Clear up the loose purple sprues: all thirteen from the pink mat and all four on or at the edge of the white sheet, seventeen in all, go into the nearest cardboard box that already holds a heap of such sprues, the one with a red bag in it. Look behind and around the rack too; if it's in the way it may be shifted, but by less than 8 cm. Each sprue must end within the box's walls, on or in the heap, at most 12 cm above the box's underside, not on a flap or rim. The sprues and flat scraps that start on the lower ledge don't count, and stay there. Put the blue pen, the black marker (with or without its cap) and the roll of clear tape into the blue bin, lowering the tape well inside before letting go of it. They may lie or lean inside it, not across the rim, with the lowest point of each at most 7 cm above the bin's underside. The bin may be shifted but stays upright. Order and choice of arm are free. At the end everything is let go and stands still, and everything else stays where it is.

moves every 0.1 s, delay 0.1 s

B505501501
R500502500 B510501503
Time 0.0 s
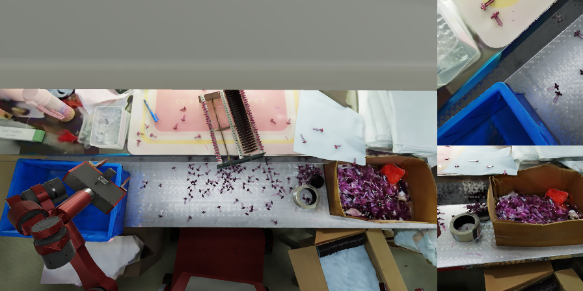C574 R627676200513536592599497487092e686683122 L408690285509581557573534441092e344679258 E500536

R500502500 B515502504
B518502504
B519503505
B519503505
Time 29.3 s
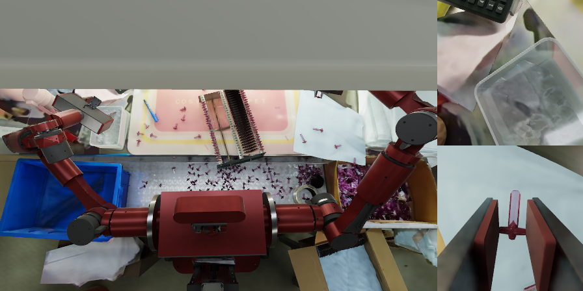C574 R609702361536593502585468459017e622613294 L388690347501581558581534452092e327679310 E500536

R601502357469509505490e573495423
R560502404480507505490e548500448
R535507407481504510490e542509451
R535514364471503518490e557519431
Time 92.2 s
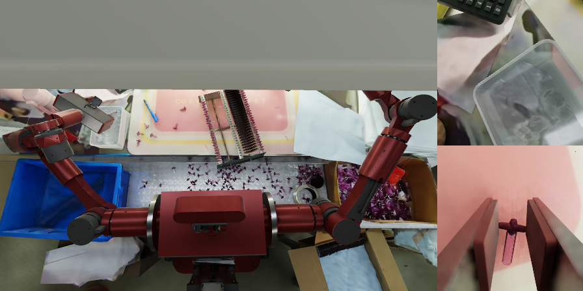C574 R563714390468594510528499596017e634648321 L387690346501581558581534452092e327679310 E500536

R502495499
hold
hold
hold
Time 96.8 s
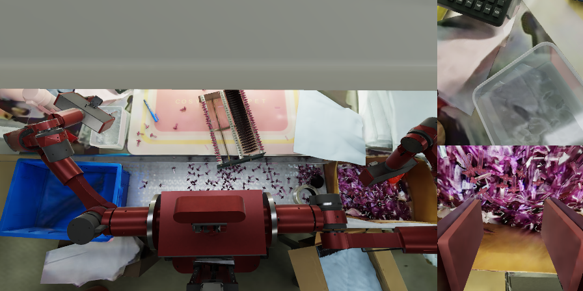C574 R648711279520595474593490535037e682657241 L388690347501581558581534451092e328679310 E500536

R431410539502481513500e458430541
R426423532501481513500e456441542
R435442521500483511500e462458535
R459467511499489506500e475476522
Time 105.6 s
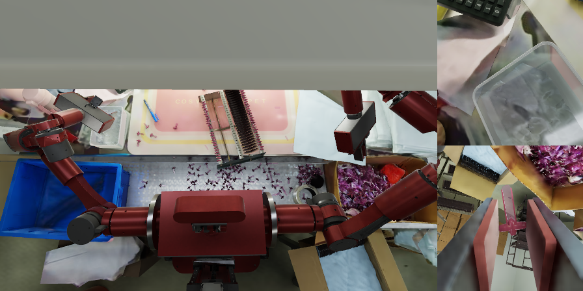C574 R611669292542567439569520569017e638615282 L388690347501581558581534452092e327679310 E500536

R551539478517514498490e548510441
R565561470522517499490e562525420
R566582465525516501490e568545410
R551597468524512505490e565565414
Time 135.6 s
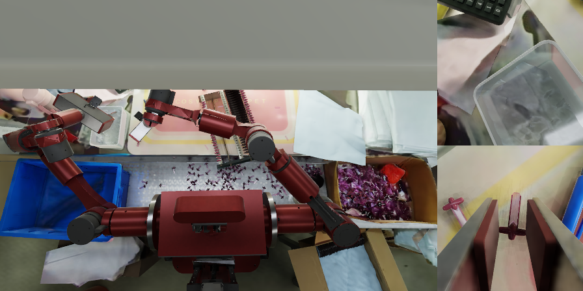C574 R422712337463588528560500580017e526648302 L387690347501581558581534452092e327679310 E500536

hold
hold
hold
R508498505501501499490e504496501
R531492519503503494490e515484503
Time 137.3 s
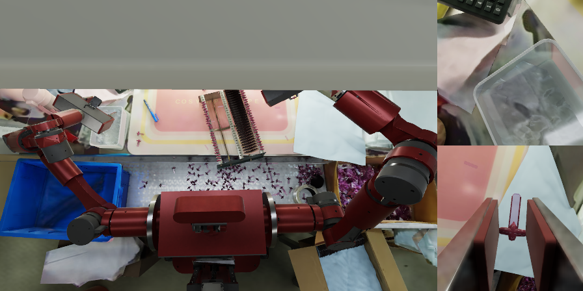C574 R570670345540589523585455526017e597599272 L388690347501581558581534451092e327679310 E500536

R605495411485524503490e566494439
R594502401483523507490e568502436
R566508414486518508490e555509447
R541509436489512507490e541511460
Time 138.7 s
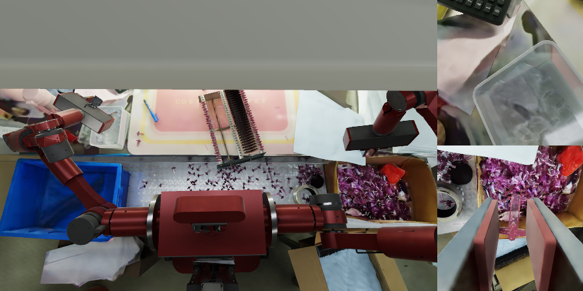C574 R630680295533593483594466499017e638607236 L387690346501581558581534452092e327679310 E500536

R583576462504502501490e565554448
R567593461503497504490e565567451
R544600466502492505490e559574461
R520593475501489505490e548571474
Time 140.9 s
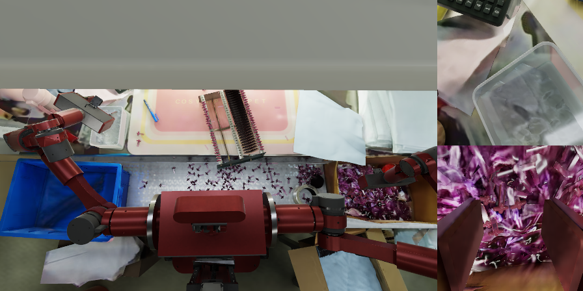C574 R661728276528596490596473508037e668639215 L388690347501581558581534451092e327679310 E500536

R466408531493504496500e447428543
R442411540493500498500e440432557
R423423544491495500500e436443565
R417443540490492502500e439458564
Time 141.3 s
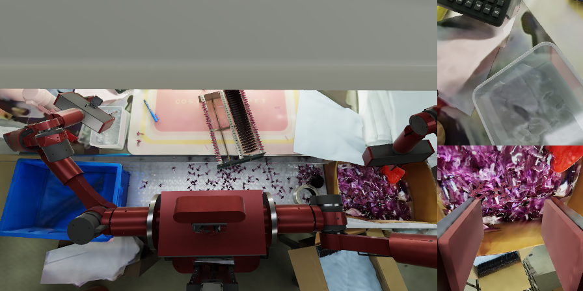C574 R637687293530593478595471509036e644611236 L388690347501581558581534451092e327679310 E500536

R426464530491491503500e450474553
R452481516494493502500e469487532
R482494505498498500500e489496512
R497499501
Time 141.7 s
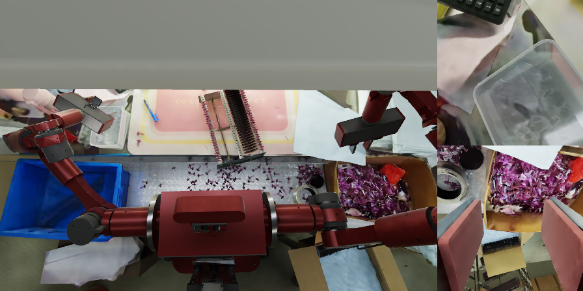C574 R615677301530591472595475521036e628601253 L387690346501581558581534452092e327679310 E500536

hold
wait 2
R496499506501499500500e497499503
R485497522504496499500e486496512
R470494544508491498500e472493523
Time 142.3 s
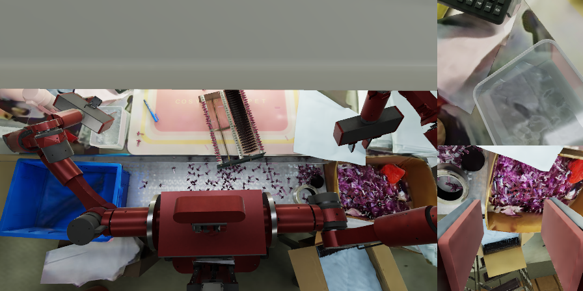C574 R613676303531591474594474521036e626601256 L387690346501581558581534452092e327679310 E500536

R451493563511487498500e457492534
R429495577513483499500e444495543
R405500585514478500500e433501551
R379510584514473503500e424509554
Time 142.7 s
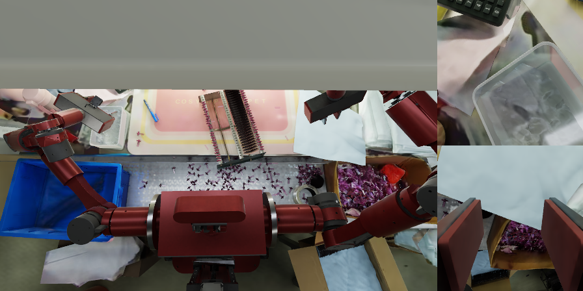C574 R587673331535594498588468536036e606599270 L388690347501581558581534451092e327679310 E500536

R355521575512470506500e417520554
R337532557509469509500e413532551
R404523525504482506500e450521527
R398526512503483508500e451526522
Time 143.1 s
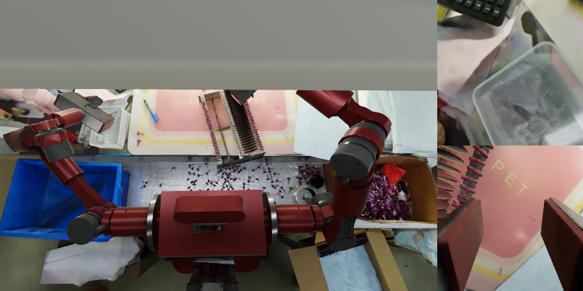C574 R528682358520595525569468565036e572608290 L387690347501581558581534452092e327679310 E500536

R343540505503474515500e428544529
R398530495501483510500e453530516
R403529483500485511500e457532510
R363536468498479517500e440549510
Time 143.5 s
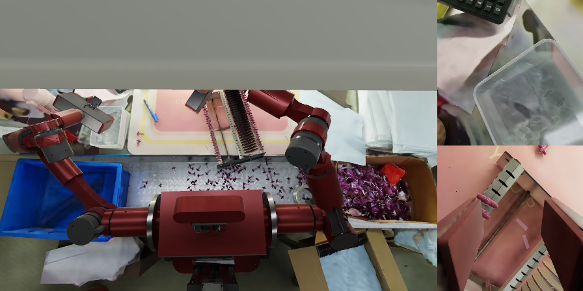C574 R480694358496595531554476581036e550622298 L387690347501581558581534452092e327679310 E500536

R360538450496479519500e437554503
R384533444495484518500e449548496
R411523450495488515500e460540492
R438515461495492511500e471530492
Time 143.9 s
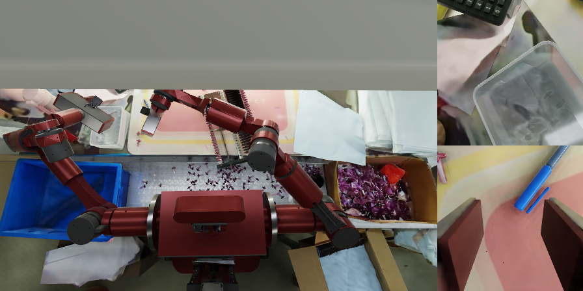C574 R427708337464591520534493594036e529640299 L388690347501581558581534452092e327679310 E500536

R466509476497496506500e483518494
R488504491e493507497
R498500499
hold
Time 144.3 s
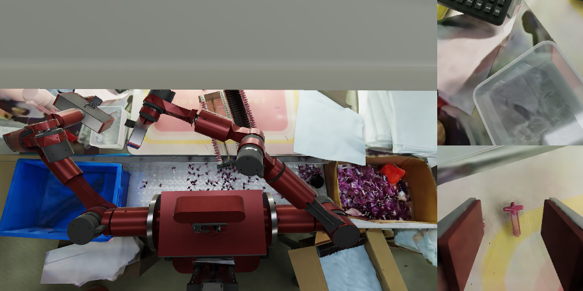C574 R414711329455588514529499596036e522648296 L387690347501581558581534452092e327679310 E500536

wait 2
R500500500500496500500e499504502
R500499502500489500500e499510507
R500499503500488500500e499511507
R500500502499495500500e499506503
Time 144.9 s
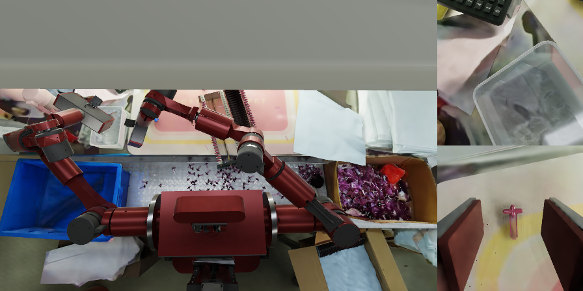C574 R414710329454588510518499598036e522649298 L387690347501581558581534452092e327679310 E500536

hold
hold
hold
hold
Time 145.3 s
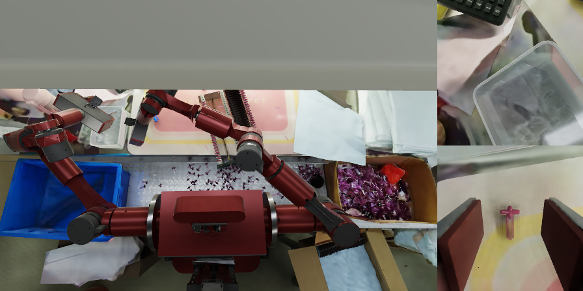C574 R414710330454588508516500599036e521651298 L387690347501581558581534452092e327679310 E500536

R498505500500501500500
R496510500501502500500
R495512500501503500500
R495511500500503500500
R497506500
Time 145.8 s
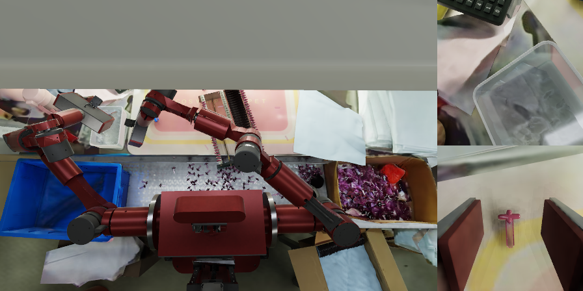C574 R412715329454588510520499598036e520652298 L387690347501581558581534452092e327679310 E500536

R497506500
R496508501
R497507500
R498505500
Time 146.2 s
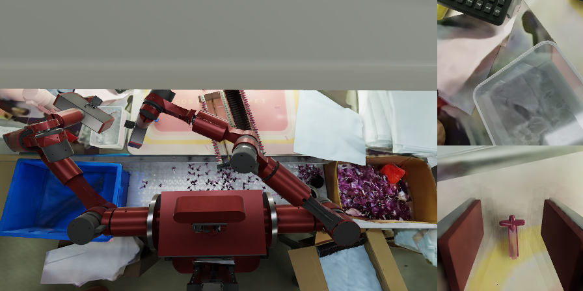C574 R411717330454588510520500598036e519655298 L387690347501581558581534452092e327679310 E500536

R498504500
R498503500500501500464
R499501500500501500464
R500500500500500500484
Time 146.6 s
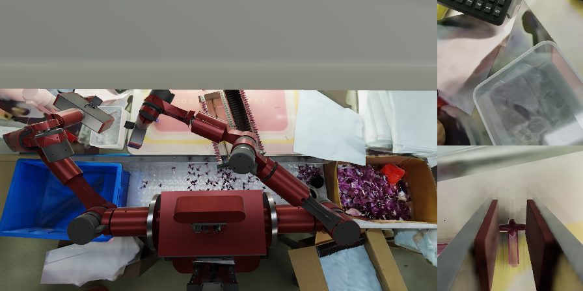C574 R410718330454588510521499598016e518655297 L387690347501581558581534452092e327679310 E500536

R500500500500500500484
R500500500500500500484
R503495499
R506489499
R505490500
R505490500
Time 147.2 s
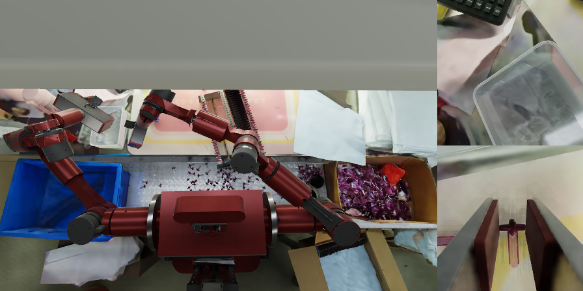C574 R412716330454588511521499598016e519653298 L387690347501581558581534452092e327679310 E500536

R506488499
R505489499
R503495500
hold
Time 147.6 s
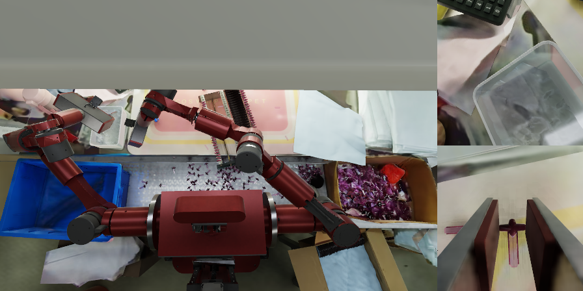C574 R414712330454588511521499598016e521650298 L387690347501581558581534452092e327679310 E500536

hold
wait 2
R506499504500501498490e501498500
R526495516502503494490e510489503
R552490530504506490490e523475507
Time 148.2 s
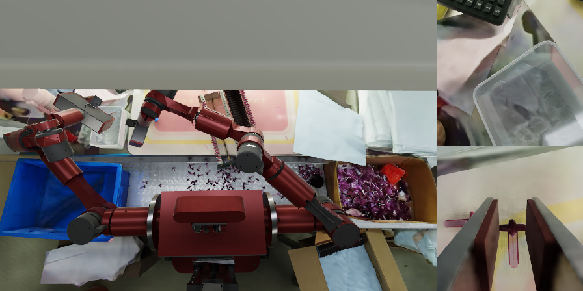C574 R418711332458590512523498597016e525646299 L387690347501581558581534452092e327679310 E500536

R580482543504510486490e536462508
R607473548504514482490e546454504
R632462546503518480490e557446498
R653454535501523479490e567442488
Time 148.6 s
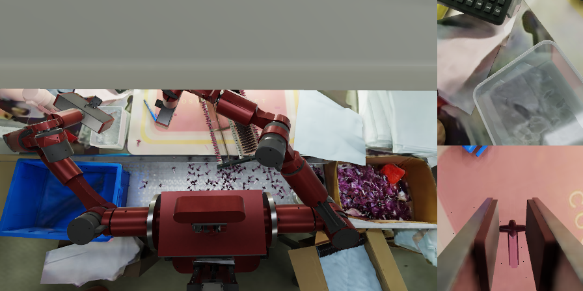C574 R455703349482596522536485592016e539632300 L387690347501581558581534452092e327679310 E500536

R670447518499528480490e575442478
R597468504499516490490e544467484
R601467490497518491490e548470477
R652458465492528487490e572460460
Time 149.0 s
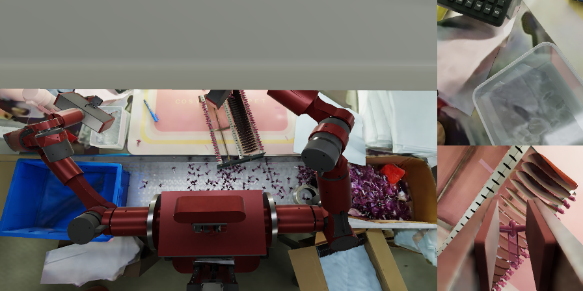C574 R519684355517597520561474575016e568610292 L387690347501581558581534452092e327679310 E500536

R597471474495518493490e549475471
R589476461493519495490e548481467
R624474428487528495490e570479449
R624478411485529498490e580485440
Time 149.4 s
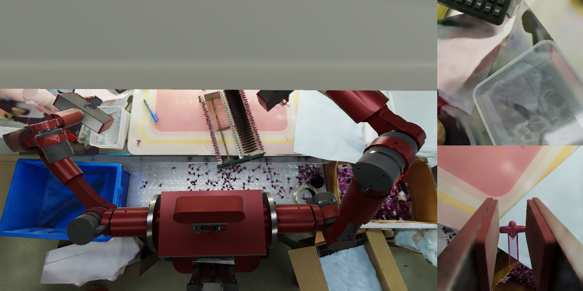C574 R563673340530595502579474556016e589601279 L387690346501581558581534452092e327679310 E500536

R598488408484524501490e571495442
R574496414485519503490e560503449
R552500428487515504490e548507458
R534502446489510504490e535508471
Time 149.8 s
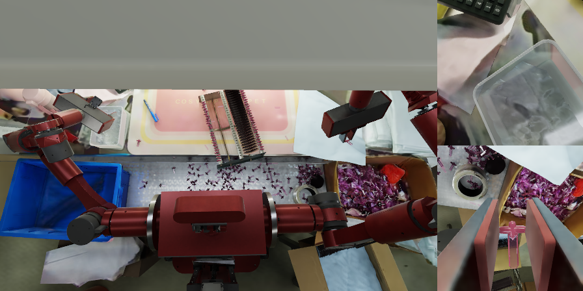C574 R603668304526592471594484530016e617598257 L387690347501581558581534452092e327679310 E500536

R518501470494505502490e520506483
R506501490e507502494
R501500498
hold
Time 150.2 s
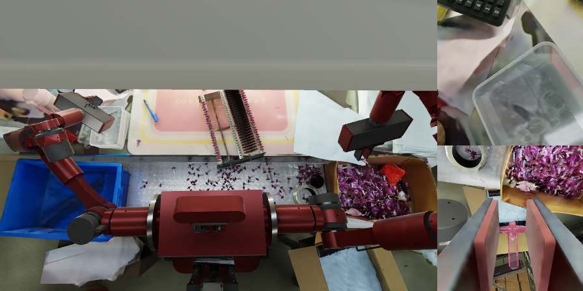C574 R610668292521590462596488524016e626600250 L388690347501581558581534451092e327679310 E500536

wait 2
R511508499501502500490e508503496
R538529495503506499490e527511487
R567556487504510498490e548522476
R582581476504510499490e561534468
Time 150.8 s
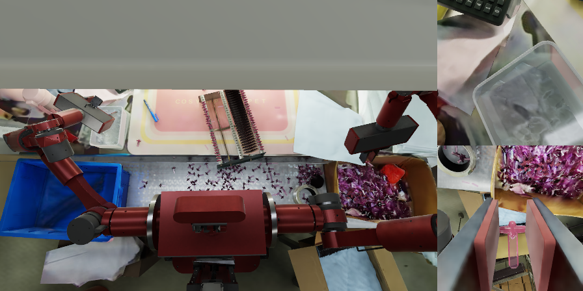C574 R622677291520591462597486518016e634604246 L388690347501581558581534452092e327679310 E500536

R579602462502507501490e567546465
R559610454501502504490e563553466
R534605453501497506490e554555471
R512585462501496507490e540547479
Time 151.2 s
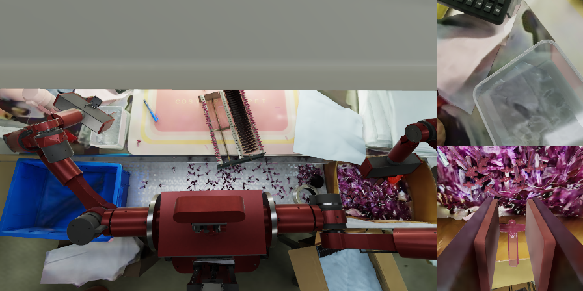C574 R652720275515592464599487510016e659621234 L387690347501581558581534452092e327679310 E500536

R501553477500497505490e524531489
R499519491e509512497
R499503498
hold
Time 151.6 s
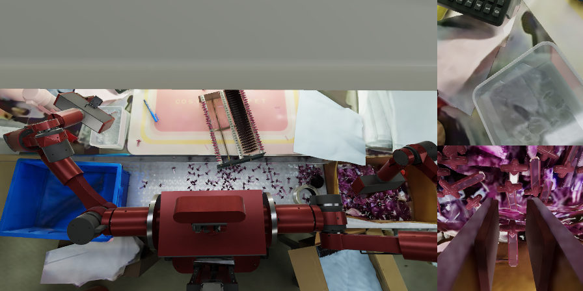C574 R654739266511593464599493514016e669633228 L388690347501581558581534451092e327679310 E500536

hold
hold
R500499500500499500520
R500499500500500500520
R500499500500500500508
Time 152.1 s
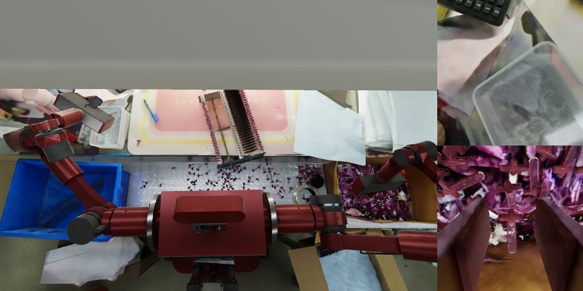C574 R654738266512593464599493514032e669633228 L388690347501581558581534451092e327679310 E500536

hold
hold
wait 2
R500484508500502498500e493490504
R494448524499506494500e476468515
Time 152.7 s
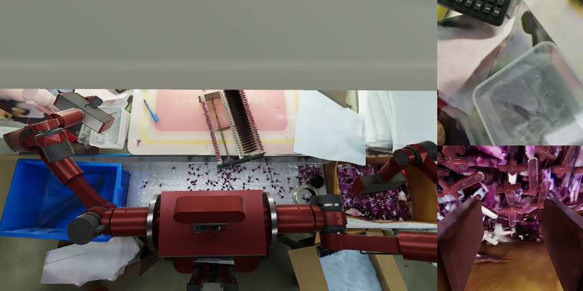C574 R654737266512593465599492514036e668631229 L388690347501581558581534451092e327679310 E500536

R483424535499508492500e461454524
R479437529499505495500e465463521
R489473512e484484509
R498495502
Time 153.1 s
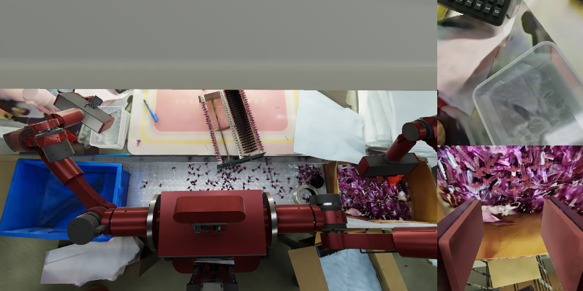C574 R647712279516591463599485506036e656618236 L388690347501581558581534452092e327679310 E500536

hold
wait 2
R498497511503499499500e495496504
R489487542510496499500e483485516
R472474583517492499500e467473534
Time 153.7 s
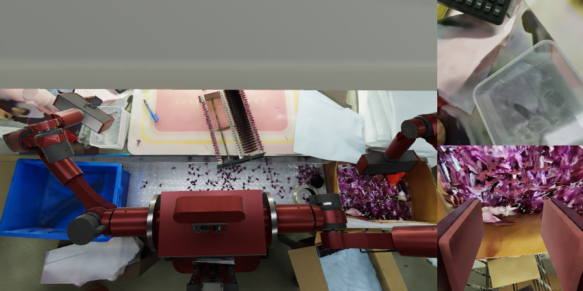C574 R646711283517593466599484507036e653615239 L388690347501581558581534452092e327679310 E500536

R447463618523486499500e451467553
R414458640527480502500e437469565
R442476582516487502500e461483539
R417479582515484504500e455489544
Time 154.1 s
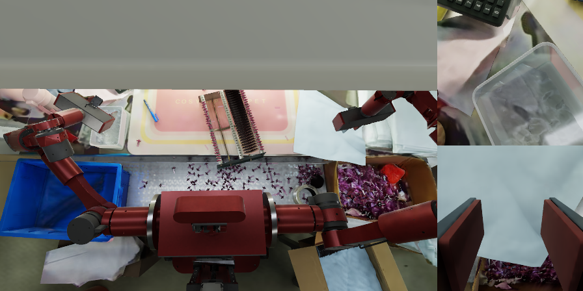C574 R620696330518598502596482522036e633604259 L388690347501581558581534452092e327679310 E500536

R350473618522473510500e430492570
R396484571514482507500e452497545
R386492552510482510500e453505542
R328490560514475517500e434513557
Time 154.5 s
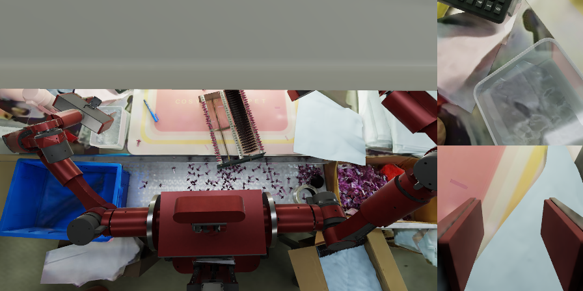C574 R565687367498595530587487548036e609603281 L387690347501581558581534452092e327679309 E500536

R387496530508484511500e456510535
R405500514505487510500e464513527
R385496512505485514500e458517531
R415499503503489510500e468514521
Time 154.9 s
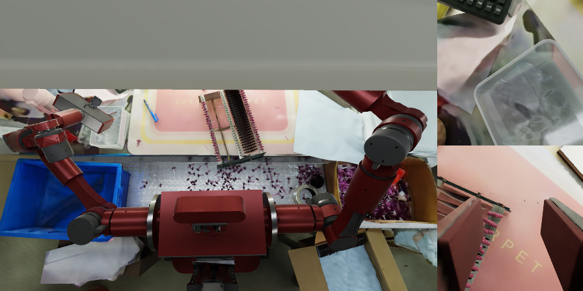C574 R511685376470588536573497568036e592607294 L387690347501581558581534452092e327679310 E500536

R469502500501496504500e488506508
R495500500
hold
hold
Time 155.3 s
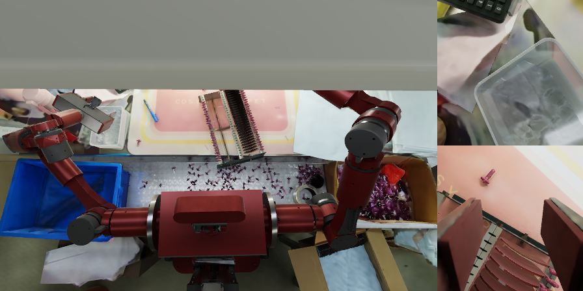C574 R503686376465587536571499571036e584611299 L387690346500581558581534452092e327679309 E500536

hold
R497507503498503499500e491503503
R488522510494511497500e469511512
R475539515492518495500e445522519
R464549512492520494500e431532519
R457549504493519495500e430537515
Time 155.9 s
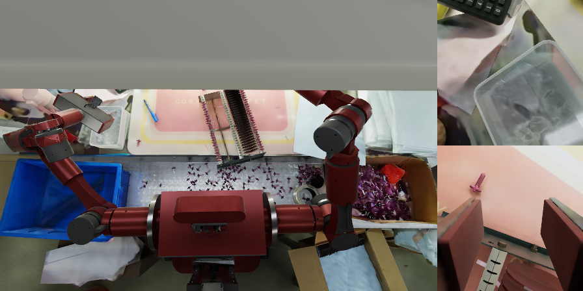C574 R496696381477591534584501554036e570616303 L387690347501581558581534452092e327679310 E500536

R458540497495515496500e441534508
R470525495497509497500e461524503
R486510496e485510500
R498503499
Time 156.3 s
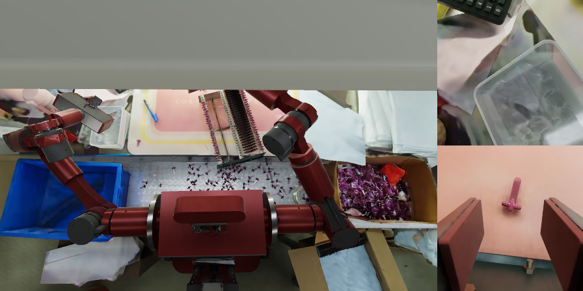C574 R482711380488594532593500537036e548628306 L387690347501581558581534452092e327679310 E500536

hold
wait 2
R499504503
R499509506
R499511506
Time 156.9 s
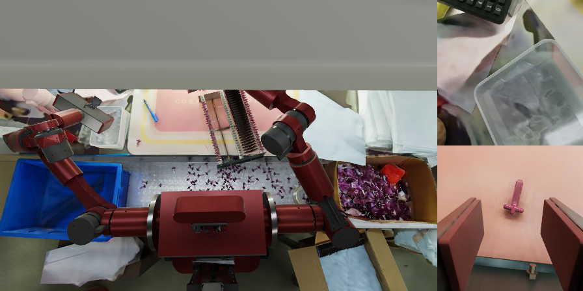C574 R481712382488594531593500537036e548630308 L387690346501581558581534452092e327679310 E500536

R499511505e508509512
R500506503e510507512
R500506503
R499508503
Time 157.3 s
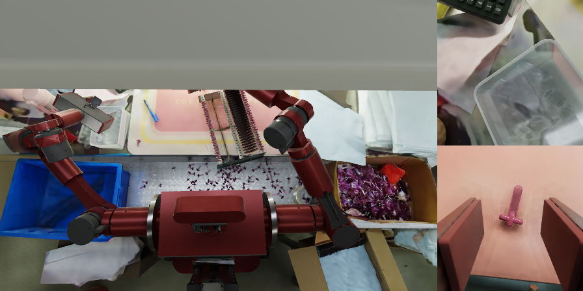C574 R481716383488594532593499537036e549634312 L387690347501581558581534452092e327679310 E500536

R499507502
R500505502e507505508
R500505502e508506509
R500503501501500500464
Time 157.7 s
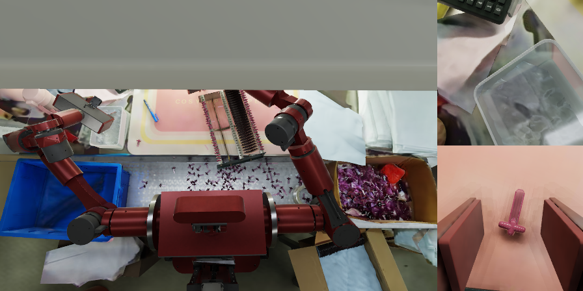C574 R481718384488594532593499537036e550635313 L387690347501581558581534452092e327679310 E500536

R500500500501500500464
R500500500500500500484
R500500501500500500484
R500500500500500500484
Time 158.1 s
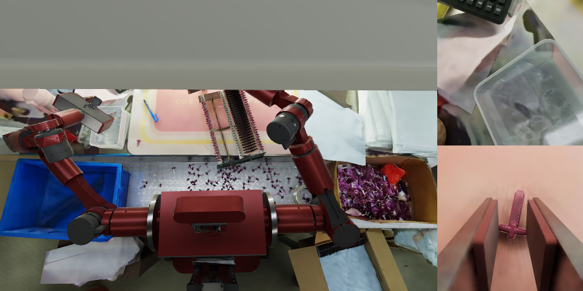C574 R481719384488594532593499537017e551635314 L387690347501581558581534452092e327679310 E500536

R500495498
R501489497
R501489497
R502489496
R502487496
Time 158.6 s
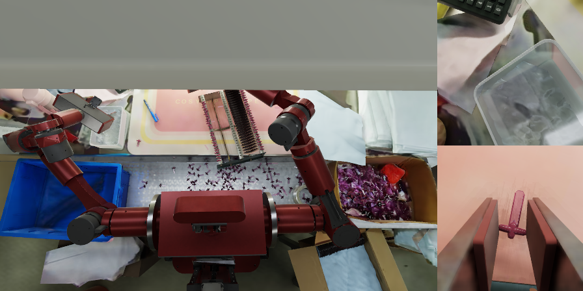C574 R481715383488594533593499537017e551634313 L387690347501581558581534452092e327679310 E500536

R501489497e506497500
R500495498e505500502
hold
hold
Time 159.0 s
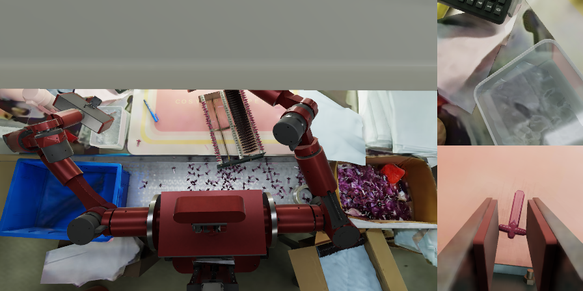C574 R481711382488594533593499537017e553632312 L387690347501581558581534452092e327679310 E500536

hold
R512498504500500498490e506496500
R548491512502502492490e518486497
R594480518503506485490e535473491
R637467517502509479490e549463484
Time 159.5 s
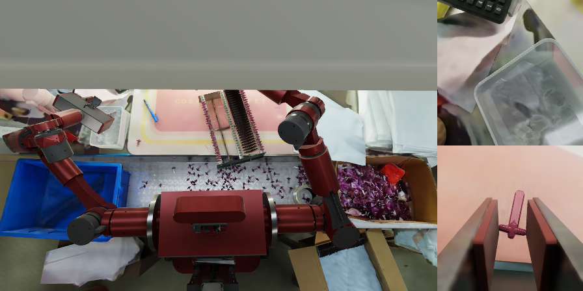C574 R496709385497594534593491535017e558628311 L387690346500581558581534452092e327679310 E500536

R672457504499513476490e562457474
R605473497499509487490e539474482
R614472480497511487490e544475475
R679463447490518480490e569465456
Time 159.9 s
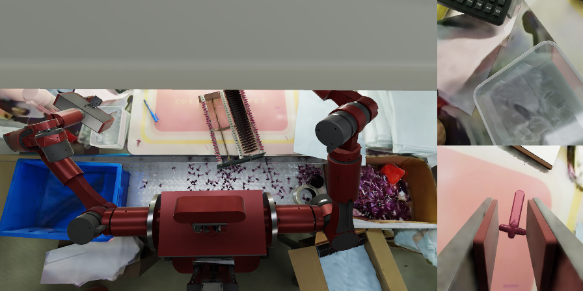C574 R554695387529590532591464521017e579614303 L387690347501581558581534452092e327679310 E500536

R617475462493513489490e546479470
R610482442491513492490e548483463
R652484395482518490490e571481441
R593492428488513495490e547490461
